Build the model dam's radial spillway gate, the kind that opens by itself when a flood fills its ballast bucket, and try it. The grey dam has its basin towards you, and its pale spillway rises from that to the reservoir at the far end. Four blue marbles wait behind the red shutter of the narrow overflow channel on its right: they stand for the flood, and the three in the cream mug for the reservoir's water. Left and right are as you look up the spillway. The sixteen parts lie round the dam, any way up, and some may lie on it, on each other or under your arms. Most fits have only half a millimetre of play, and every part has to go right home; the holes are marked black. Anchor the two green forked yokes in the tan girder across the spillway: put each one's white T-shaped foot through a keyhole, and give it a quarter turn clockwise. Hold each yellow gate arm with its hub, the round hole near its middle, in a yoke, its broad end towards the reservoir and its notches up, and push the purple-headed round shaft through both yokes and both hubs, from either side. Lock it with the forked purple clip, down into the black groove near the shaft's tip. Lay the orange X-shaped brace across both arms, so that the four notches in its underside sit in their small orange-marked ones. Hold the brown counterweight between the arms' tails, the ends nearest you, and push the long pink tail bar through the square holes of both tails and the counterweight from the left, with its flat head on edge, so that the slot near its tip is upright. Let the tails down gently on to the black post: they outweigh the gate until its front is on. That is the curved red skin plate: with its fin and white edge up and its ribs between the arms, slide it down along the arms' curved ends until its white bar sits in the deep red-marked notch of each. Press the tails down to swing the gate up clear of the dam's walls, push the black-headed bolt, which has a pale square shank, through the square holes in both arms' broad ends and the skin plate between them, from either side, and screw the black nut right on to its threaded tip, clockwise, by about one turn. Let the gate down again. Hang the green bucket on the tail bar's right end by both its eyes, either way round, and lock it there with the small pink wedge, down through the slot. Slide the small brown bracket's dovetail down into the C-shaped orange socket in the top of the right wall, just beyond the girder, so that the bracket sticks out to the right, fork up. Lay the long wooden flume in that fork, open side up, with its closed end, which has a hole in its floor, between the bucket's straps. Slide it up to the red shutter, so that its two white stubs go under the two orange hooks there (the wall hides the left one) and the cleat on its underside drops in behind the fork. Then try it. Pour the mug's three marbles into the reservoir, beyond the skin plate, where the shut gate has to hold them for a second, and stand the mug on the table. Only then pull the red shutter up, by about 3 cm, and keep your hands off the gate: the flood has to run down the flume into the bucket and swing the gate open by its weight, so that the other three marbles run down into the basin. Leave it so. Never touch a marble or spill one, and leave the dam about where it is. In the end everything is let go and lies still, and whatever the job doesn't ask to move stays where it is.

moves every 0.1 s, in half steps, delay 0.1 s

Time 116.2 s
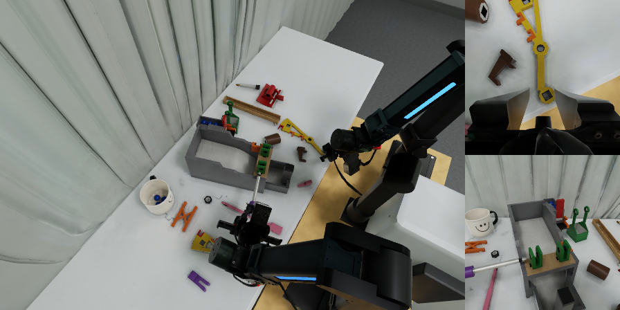C559 R583711385475587543586499552035 L512692321509549587406474524020

R487524513
R489516509
R493512507
R495514507
R495514507
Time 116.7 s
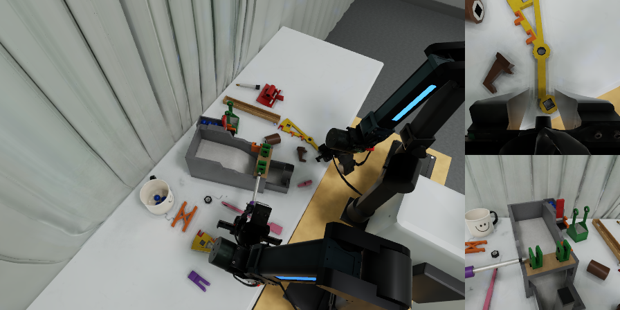C559 R581716388475587543586499552035 L512692321509549587406474524020

R495514509
R497510506
R496508504
R496510504
R498508504
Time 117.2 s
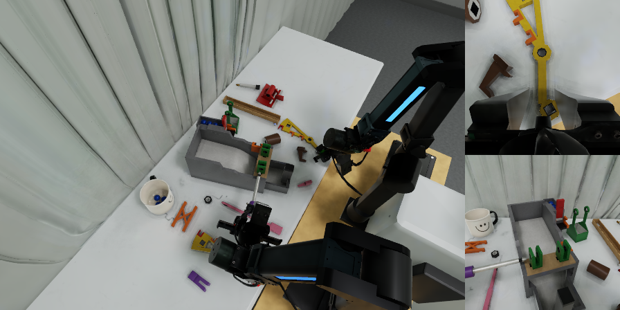C559 R580719389475587543586499552035 L512692321509549587406474524020

R498504502
R500500502500500502466
R500500502500500500466
R500502502500500500481
R500502502500500500490
